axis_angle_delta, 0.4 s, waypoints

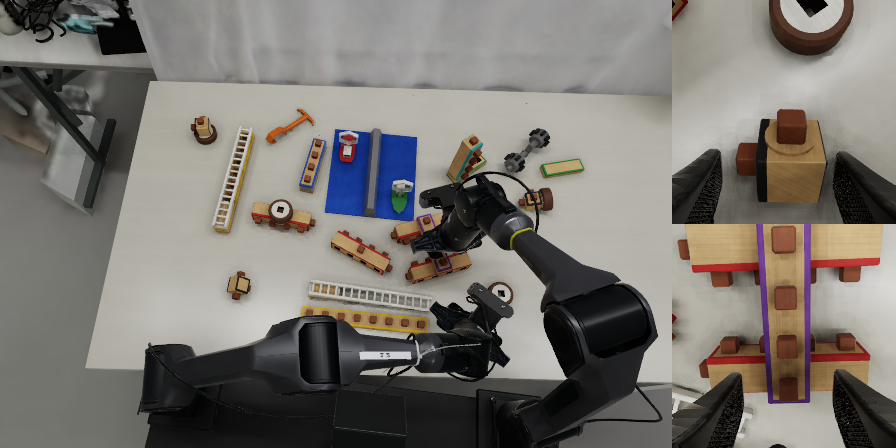R 306 -160 88, 2 2 -100, 38 -92 -1, 51. L 171 -225 26, 38 -23 -89, -55 -84 -2, 64. Camera -38 35 950, 39 3 -92, 11 -99 2

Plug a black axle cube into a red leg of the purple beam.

right gripper: 5.1
left position: 0.5 -0.2 0.1; rotation: -0.99 0.02 0.13 1.1; gripper: 2.2
